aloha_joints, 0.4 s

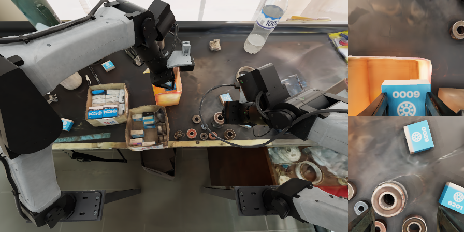R joints 26 72 42 -36 9 25, 263 -212 93, 43 3 -90, -1 -100 -4, 62. L joints -34 126 112 -62 17 45, 372 -4 119, 3 -37 -93, -99 -14 2, 37. Camera 52 -2 548, 41 -3 -91, -2 -100 2
[-0.602, 2.194, 1.949, -1.078, 0.290, 0.792, 0.38, 0.452, 1.262, 0.739, -0.630, 0.157, 0.434, 0.63]

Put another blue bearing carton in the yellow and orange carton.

[-0.612, 2.183, 1.957, -1.054, 0.320, 0.814, 0.34, 0.379, 1.230, 0.671, -0.657, 0.260, 0.619, 0.63]
